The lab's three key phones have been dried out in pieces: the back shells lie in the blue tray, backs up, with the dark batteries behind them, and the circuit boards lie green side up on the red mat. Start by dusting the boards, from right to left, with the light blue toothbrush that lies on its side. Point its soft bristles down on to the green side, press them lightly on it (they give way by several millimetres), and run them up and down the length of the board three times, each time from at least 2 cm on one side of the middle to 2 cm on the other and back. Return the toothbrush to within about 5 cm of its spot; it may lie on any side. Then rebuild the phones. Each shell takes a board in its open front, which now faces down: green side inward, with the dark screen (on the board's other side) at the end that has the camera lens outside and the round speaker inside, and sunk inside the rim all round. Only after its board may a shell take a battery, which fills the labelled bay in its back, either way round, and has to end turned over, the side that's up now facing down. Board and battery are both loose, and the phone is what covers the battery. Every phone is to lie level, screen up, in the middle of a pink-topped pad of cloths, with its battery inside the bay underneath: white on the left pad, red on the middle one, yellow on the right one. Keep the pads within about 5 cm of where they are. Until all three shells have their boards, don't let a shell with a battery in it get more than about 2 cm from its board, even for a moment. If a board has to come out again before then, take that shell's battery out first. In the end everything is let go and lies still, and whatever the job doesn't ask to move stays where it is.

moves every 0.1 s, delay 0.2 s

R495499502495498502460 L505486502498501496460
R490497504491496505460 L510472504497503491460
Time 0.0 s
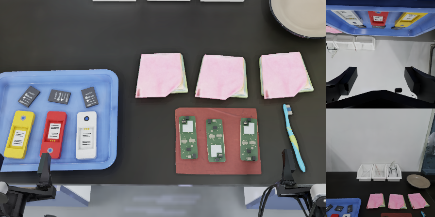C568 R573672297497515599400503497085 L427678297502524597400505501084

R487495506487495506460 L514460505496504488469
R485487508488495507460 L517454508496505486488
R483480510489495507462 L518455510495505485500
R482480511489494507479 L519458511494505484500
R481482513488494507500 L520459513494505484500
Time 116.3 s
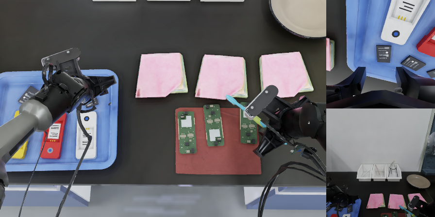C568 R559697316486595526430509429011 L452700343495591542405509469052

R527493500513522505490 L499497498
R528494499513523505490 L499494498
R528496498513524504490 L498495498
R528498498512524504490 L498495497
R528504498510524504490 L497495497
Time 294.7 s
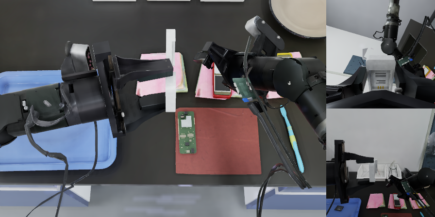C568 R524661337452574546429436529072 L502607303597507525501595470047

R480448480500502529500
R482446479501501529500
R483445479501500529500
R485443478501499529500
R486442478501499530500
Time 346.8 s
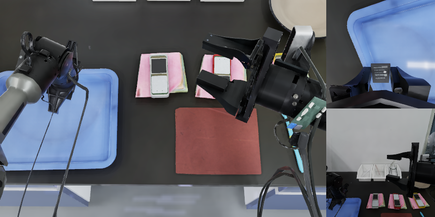C568 R513610313411507546505403525057 L444690343489596525476522405033

L541476490505511484490
L545472489506512482490
L551465488508514479490
L553461487509515477490
L552458487510514477490
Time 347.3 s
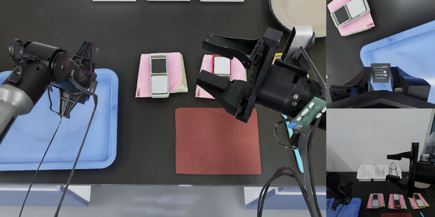C568 R513610313411507546505403525057 L458682338513595527467530410033

L551456487511513477490
L550452486512513477490
L549450486512513476490
L546447485513512476490
L544444485514511475490
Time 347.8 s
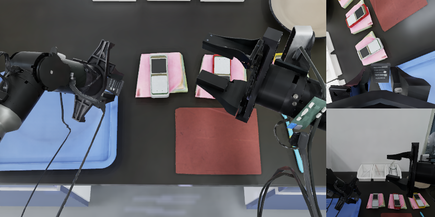C568 R513610313411507546505403525057 L475668332542585531461548422033

L542441484514510475490
L540438483514510475490
L536436482514509475490
L533434481515508474490
L530432479515507473490
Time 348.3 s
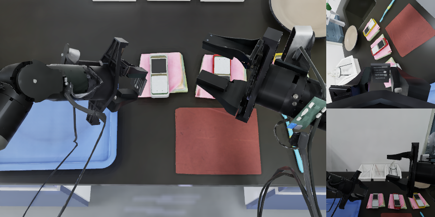C568 R513610313411507546505403525057 L489650324567566533463569437033

L527431478515507473490
L523429477515506473490
L519428477515506473490
L514427476514505472490
L511426475513504472490
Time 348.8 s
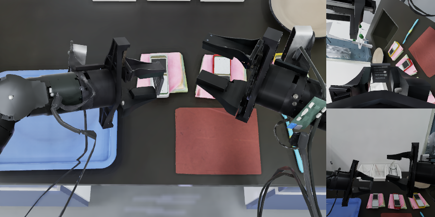C568 R513610313411507546505403525057 L498629315586539534477587457033

L507445483508502478490
L505463491503501485490
L503478498500500490490
L504484500498500491490
L504484500498500491490
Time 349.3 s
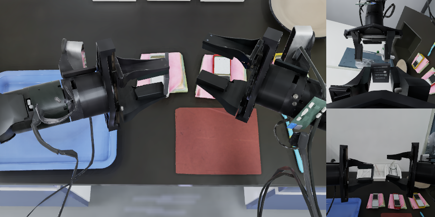C568 R513610313411507546505403525057 L500612308593516533493596472033

L504484500498500491490
L503486501498500492490
L502490500499500494490
L501493500499500497490
L501497500
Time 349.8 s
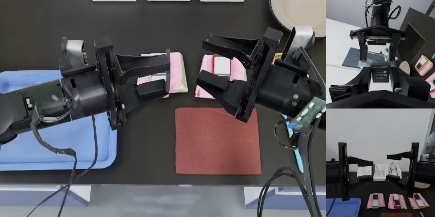C568 R513610313411507546505403525057 L501609308594512533499596471033

hold
hold
hold
hold
hold
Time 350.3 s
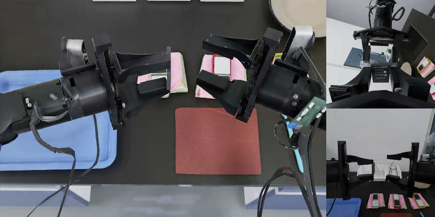C568 R513610313411507546505403525057 L501608308594510533500596471033

hold
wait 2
R491500500500497500500
R484500500499495499500
R481499500499493499500
R487498500500496500500
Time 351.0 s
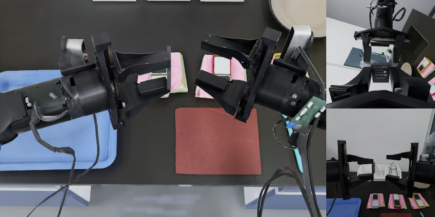C568 R512610313411508544505404526057 L501608308594510533501595470033

R490499500500497500500
R490498500500497500500
R490497500500497500500
R491497500500497500500
R492497500
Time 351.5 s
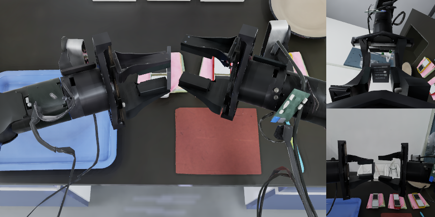C568 R505611313408509538502404527057 L501608308594510533501595470033

R492497500500497500500
R492496499
R495496499
R498497499
R501497499
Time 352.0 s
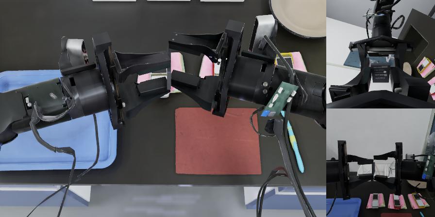C568 R502611314406509534501404528057 L501608308594510533501595470033

R502497500
R502497499
R501497499
R501497500
R501497499
R501498500
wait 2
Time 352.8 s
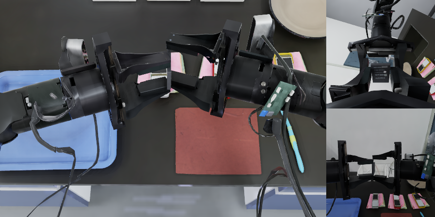C568 R501610313406509533501404529057 L501608308594510533501595470033

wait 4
R501499499501500500460
R501499499501500500460
R501499499500500500460
R500500500500500500468
R500500500500500500468
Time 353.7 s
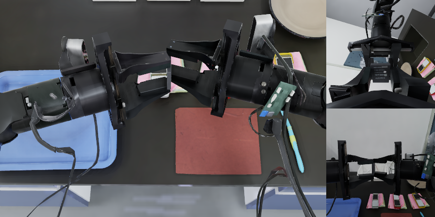C568 R501610313406509533501404528033 L501608308594510533500596470033

R500500500500500500468
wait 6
L500500500500500500529
L500500500500500500529
L500500500500500500525
L500500500500500500506
hold
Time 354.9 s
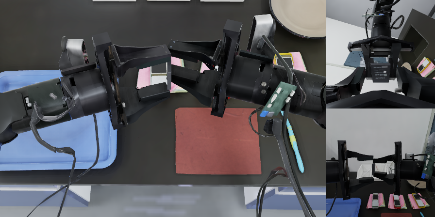C568 R501610313406509533501404528033 L501608308594510533500596470058

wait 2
L485501502501495500500
L470501504502490500500
L457502505503486500500
L468501503503489500500
R515500502501505500490 L479511507501492505500
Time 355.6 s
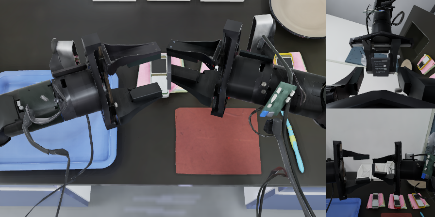C568 R501610313406509533501404528033 L496608309592509539502596471061

R531499503502510501490 L487521513500494511500
R541500504502514501490 L486529518499494514500
R540512507501514496490 L491534522499495517500
R536524511500513491490 L496537526498497519500
R527527511498510490490 L498532525498498517500
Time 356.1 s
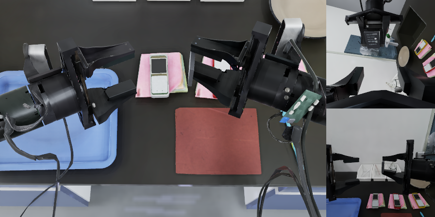C568 R511608314411507544504403524033 L488613312586517548495597474061

R518536514495506487490 L501532524498499518500
R512542516493504484490 L504533525499500519500
R508538515493502486490 L503527521500500516500
R506542518492501484490 L502529523501501517500
R505545521492500482490 L503530524501501518500
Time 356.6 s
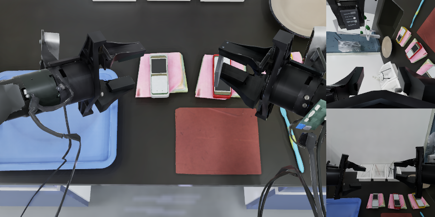C568 R521616317419520555492403523033 L489627321579540546471591471061

R504538519493500485490 L502525521502500516500
R504539519493500484490 L501527523502500517500
R503540519493499483490 L500528525503501518500
R502535516494499485490 L499521522504500516500
R504537517494499483490 L499523523505501517500
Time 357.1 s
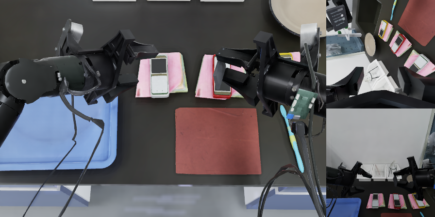C568 R524630323425541552471409530033 L491640328570558542449581471061

R506539518495498482490 L499524525507501519500
R506533516496499485490 L498518522507501516500
R508535516496499483490 L497519524508501517500
R509537518496499481490 L497520527509502519500
R508530515497499484490 L497513523509501515500
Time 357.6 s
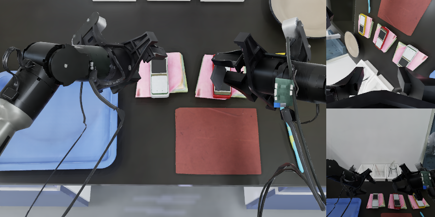C568 R525643328434559547452420535033 L493654336556573539430567474061

R511532516497499482490 L497515525510502517500
R514534518497498480490 L497515528511502519500
R512527515498499484490 L497508524511502515500
R514529516499499482490 L497510526512503516500
R516530518500498480490 L497511529513504518500
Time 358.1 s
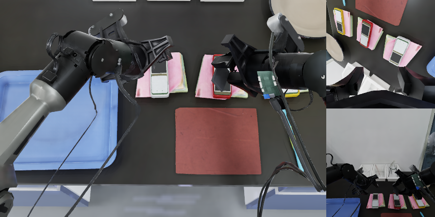C568 R529655333448575541434434537033 L494666344540583539416550480061

R514524515500499483490 L497504525513503515500
R516524516501499482490 L497507526513504516500
R517524517501498480490 L499509527514504517500
R516521516502498482490 L499504526514505516500
R517519517502498482490 L498508524512505515500
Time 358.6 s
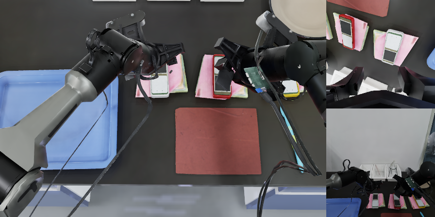C568 R533665338463585537421450536033 L496678351525588541406532487061

R518518517502498482490 L499510524511505515500
R519517518503498481490 L499513524511505515500
R519516518503498480490 L497515519508505513500
R519513517504498481490 L495512514506504510500
R518509515504498483490 L495505512506503507500
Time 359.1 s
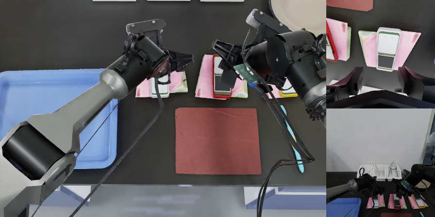C568 R537673343479592534412467534033 L498694357510590542401514493061

R516506513504498486490 L495498512507503506500
R515504512504498487490 L496492512507503505500
R513501509504498490490 L496483512509503503500
R513501510504498489490 L496477512509503502500
R514501511505498488490 L496473512510503502500
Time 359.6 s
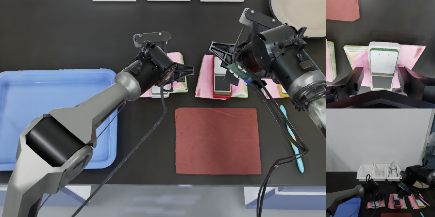C568 R540678347491594534407480531033 L497707357503593537400505494061

R514501512505498487490 L496472512510503502500
R514500511505498488490 L496472512510503502500
R514499512505498488490 L496472512510503502500
R515499512505497488490 L496474511509502501500
R515498511505497488490 L497479508507502501500
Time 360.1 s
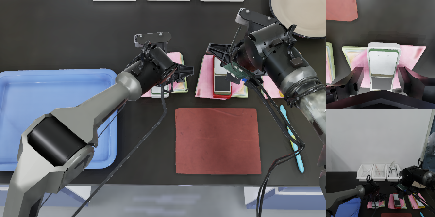C568 R542681350498594534405487529033 L497707357502592538400504494061

R514497509505498490490 L498489505504501501500
R512494507505498491490 L498497502
R511493506505499493490
R510492506505499493490
R510493505505499493490
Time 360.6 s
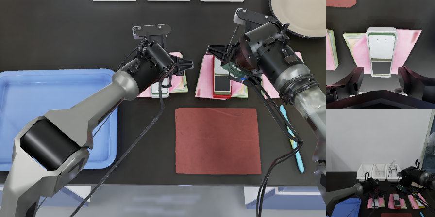C568 R543683351503594534404493528033 L496700360502590544400504496061

R510493505505499493490
R509493505504499494490
R507494504503499496490
R505495502502499498490
R503496501
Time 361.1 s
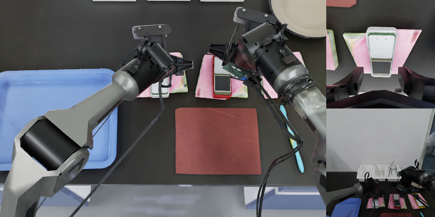C568 R545682352507593536404496527033 L496700360502590545400504497061

R501497501
R501498500
hold
hold
hold
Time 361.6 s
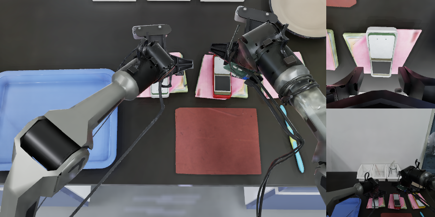C568 R545681353508592538404497526033 L496700360502590545400504497061

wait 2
L500506499
L500511499498500501500
L500513499
L500511500
L501510500498500501500
L501509500
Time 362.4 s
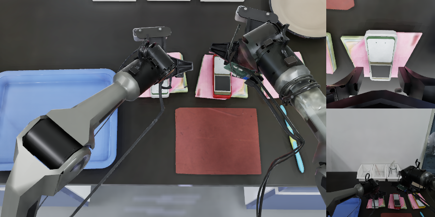C568 R545681353507592538404497526033 L496703360501590543400503496061

L501509501
L501507501499500501500
L501506501
L502504501
L501501501
